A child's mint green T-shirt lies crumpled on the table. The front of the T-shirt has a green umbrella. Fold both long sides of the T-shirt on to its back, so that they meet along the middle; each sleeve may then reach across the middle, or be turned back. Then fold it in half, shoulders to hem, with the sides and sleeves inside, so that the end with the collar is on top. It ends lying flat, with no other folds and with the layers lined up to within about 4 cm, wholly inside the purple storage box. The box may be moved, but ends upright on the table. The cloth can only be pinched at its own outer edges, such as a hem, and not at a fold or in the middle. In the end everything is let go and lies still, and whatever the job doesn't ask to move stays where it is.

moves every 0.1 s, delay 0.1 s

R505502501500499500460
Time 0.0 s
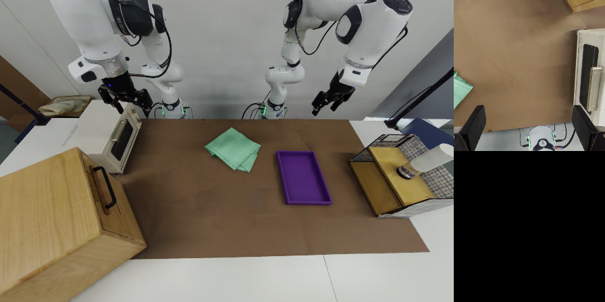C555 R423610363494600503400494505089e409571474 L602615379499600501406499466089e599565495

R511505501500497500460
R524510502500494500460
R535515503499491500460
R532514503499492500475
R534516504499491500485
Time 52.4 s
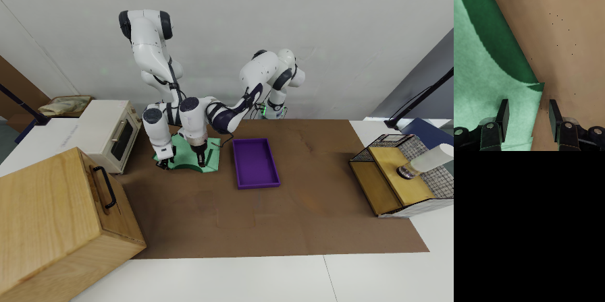C555 R431700363495600494464493407045e416574467 L478682358506600494486507599045e558609447

R500507495 L501504495
R500507495 L500503497
R500507495
R500507495
R500507495 L501498501
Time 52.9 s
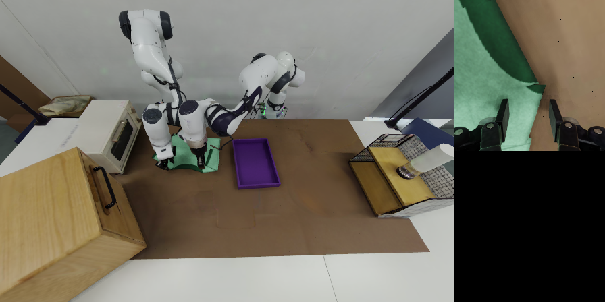C555 R431700363495600494464493407045e416574467 L478683356506600494487507599045e558611446

R500507496 L501498501
R500507496 L501499501
R500507496
R500507496
R500507496
R500507496
R500507496
R500507496 L503504500500499499486
R500507496 L506508499500499498486
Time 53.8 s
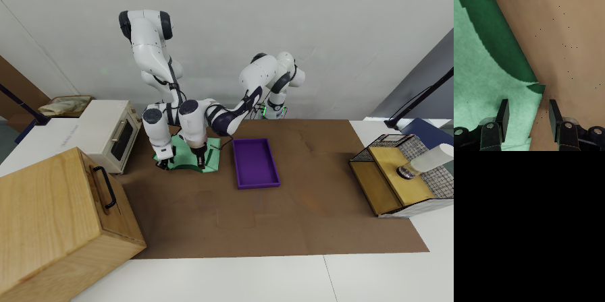C555 R431700363495600494464493407045e416574467 L478683356506600494487507599045e558611446

R500507496 L509520497501498495486
R500507496 L512530496501497494500
R500507496 L508528495500497495500
R500507496 L505528493500497496500
R500507496 L503525493499497497500
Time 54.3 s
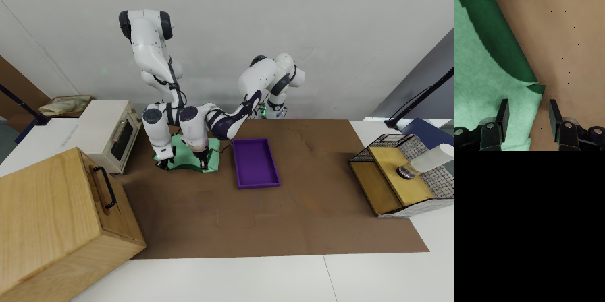C555 R431700363495600494464493407045e416574467 L482691357512599497487505599031e557614445

R500507496 L502522493499497497500
R500507496 L500518494498497497500
R500507496 L499515494498497498500
R500507496 L498513495497497499500
R500507496 L498512495497497499500
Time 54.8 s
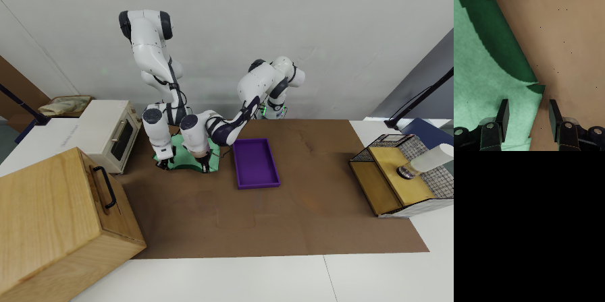C555 R431700363495600494464493407045e416574467 L484697356514599498487504599031e557617443

R500507496 L498510495497497499500
R500507496 L497511495497497500500
R500507496 L497512494497497500500
R500507496 L497512494497497500500
R500507496 L496511494496497500500
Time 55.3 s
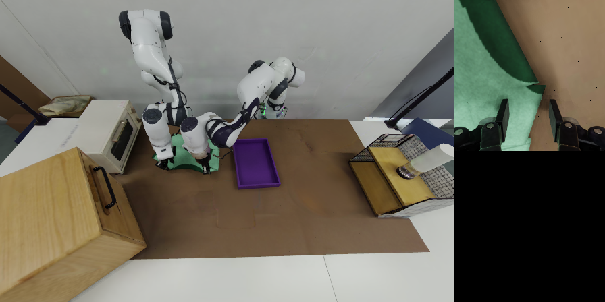C555 R431700363495600494464493407045e416574467 L484699356515599499487503599031e556618443

R500507496 L496511494496497500500
R500507496 L496510494496497500500
R500507496 L496510494497497500500
R500507496 L496510494497497500500
R500507496 L496510494497497500500
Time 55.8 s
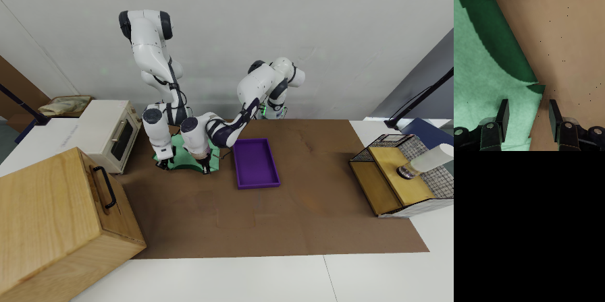C555 R431700363495600494464493407045e416574467 L485699356515599498486504599031e556618443

R500507496 L495510495497498501500
R500507496 L495510496497499501500
R500507496 L495510496
R500507496 L495510496
R500507496 L496510496
R500507496 L496510496
R500507496 L496510496
R500507496 L496510496
R500507496 L496505497
R500507496 L496500497
